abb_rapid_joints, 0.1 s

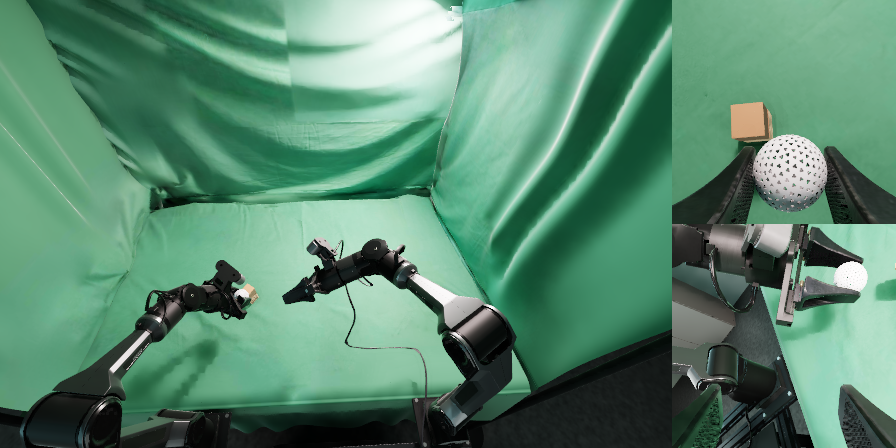R joints 29 96 -69 74 63 -51, 236 48 241, -16 89 -43, 61 -25 -75, 65. L joints -10 76 -42 -23 31 51, 298 210 126, 48 -35 -81, -64 -76 -5, 39. Camera -109 -34 896, 65 -3 -76, -6 -100 -1
T_ROB_R: MoveAbsJ [29.2,96.4,-69.3,73.6,63.4,-50.5], vmax, fine, tool0;
T_ROB_R: g_MoveTo 64.9;
T_ROB_L: MoveAbsJ [-10.0,75.9,-42.4,-23.4,30.5,51.0], vmax, fine, tool0;
T_ROB_L: g_MoveTo 38.8;

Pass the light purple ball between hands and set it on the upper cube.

T_ROB_R: MoveAbsJ [26.9,94.7,-69.3,71.7,65.4,-49.3], vmax, fine, tool0;
T_ROB_R: g_MoveTo 66.0;
T_ROB_L: MoveAbsJ [-8.1,80.5,-47.1,-18.6,34.9,45.6], vmax, fine, tool0;
T_ROB_L: g_MoveTo 34.4;
